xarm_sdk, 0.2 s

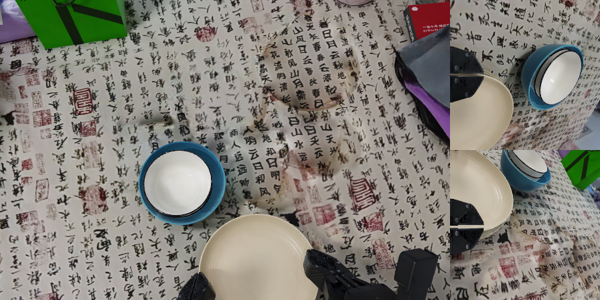R 236 -97 61, 69 36 -63, 4 -89 -46, 5. L 230 94 57, 71 -28 -64, 5 -89 45, 5. Camera 157 66 872, 33 -6 -94, -16 -99 0
right.set_servo_cartesian([236.0, -96.5, 60.9, -144.1, -38.8, -21.8])
right.set_gripper_position(40)
left.set_servo_cartesian([229.5, 94.2, 56.5, 145.2, -38.6, 26.5])
left.set_gripper_position(41)

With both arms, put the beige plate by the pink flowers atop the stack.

right.set_servo_cartesian([237.1, -101.9, 60.8, -143.9, -39.2, -22.0])
right.set_gripper_position(187)
left.set_servo_cartesian([230.8, 97.4, 59.9, 144.2, -38.9, 27.1])
left.set_gripper_position(189)
